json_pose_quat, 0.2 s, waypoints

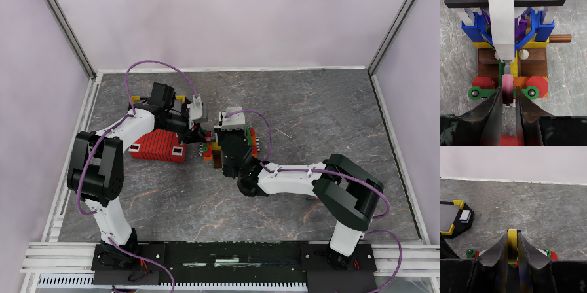R 359 5 207, 100 6 0, 6 -100 2, 9. L 359 89 108, 7 -85 -52, -100 -7 -2, 11. Camera -172 6 956, 50 3 -86, 1 -100 -3
{"right": {"position": [0.359, 0.005, 0.207], "rotation": [0.015, -0.708, -0.026, -0.706], "gripper": 0.009}, "left": {"position": [0.359, 0.089, 0.108], "rotation": [0.328, 0.635, -0.599, 0.361], "gripper": 0.011}}

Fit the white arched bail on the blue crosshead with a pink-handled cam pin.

{"right": {"position": [0.358, 0.006, 0.206], "rotation": [0.016, -0.706, -0.025, -0.707], "gripper": 0.007}, "left": {"position": [0.360, 0.083, 0.108], "rotation": [0.329, 0.632, -0.602, 0.361], "gripper": 0.000}}
